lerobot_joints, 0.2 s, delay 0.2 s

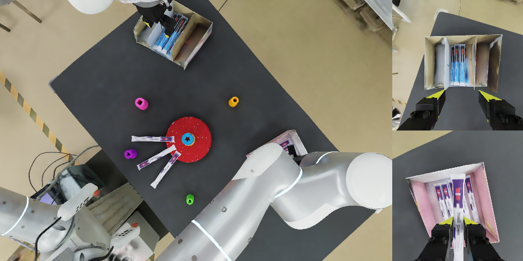R joints 46 -78 -69 65 24 16 25, 782 -260 86, -5 1 -100, -40 -91 1, 16. L joints -17 -50 33 62 22 19 -21, 745 349 153, 0 0 -100, 33 -94 0, 59. Camera 601 -7 845, 3 4 -100, 77 -64 0
{"right_j1.pos": 45.7, "right_j2.pos": -77.8, "right_j3.pos": -68.6, "right_j4.pos": 65.2, "right_j5.pos": 23.6, "right_j6.pos": 15.7, "right_j7.pos": 24.7, "right_grip.pos": 19, "left_j1.pos": -17.3, "left_j2.pos": -50.0, "left_j3.pos": 33.0, "left_j4.pos": 62.4, "left_j5.pos": 21.6, "left_j6.pos": 19.2, "left_j7.pos": -21.4, "left_grip.pos": 70}

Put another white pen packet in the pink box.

{"right_j1.pos": 43.5, "right_j2.pos": -76.7, "right_j3.pos": -67.2, "right_j4.pos": 64.1, "right_j5.pos": 21.5, "right_j6.pos": 15.4, "right_j7.pos": 15.2, "right_grip.pos": 0, "left_j1.pos": -17.3, "left_j2.pos": -50.0, "left_j3.pos": 33.0, "left_j4.pos": 62.4, "left_j5.pos": 21.6, "left_j6.pos": 19.2, "left_j7.pos": -21.4, "left_grip.pos": 71}
